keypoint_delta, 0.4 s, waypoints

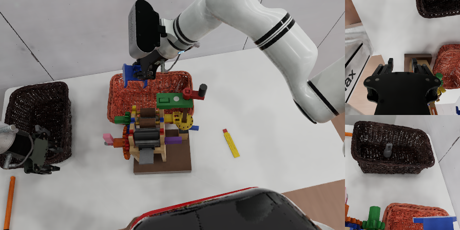R -88 487 376, -56 81 19, -9 -28 96, 22. L -280 543 158, 26 97 1, -4 0 100, 38. Camera 792, 0 89 45, 100 0 0

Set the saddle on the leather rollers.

R482496465534514498538532457 L500500500500500504500500495
